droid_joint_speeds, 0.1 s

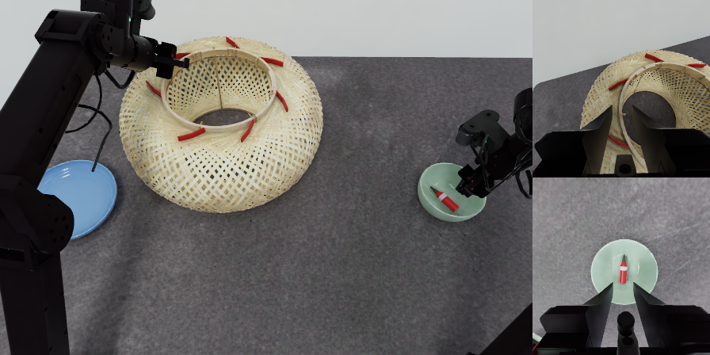R joints -19 109 89 -64 -10 -55, 370 -401 96, 15 13 -98, 59 -81 -1, 32. L joints -9 128 134 -51 7 8, 579 191 221, 66 -23 -72, -33 -94 0, 31. Camera 0 0 700, 54 -1 -84, -1 -100 1

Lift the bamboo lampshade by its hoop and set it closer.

[0.00, 0.00, 0.00, 0.00, -0.01, 0.00, 0.67, 0.00, 0.05, -0.11, 0.16, 0.00, 0.00, 0.66]
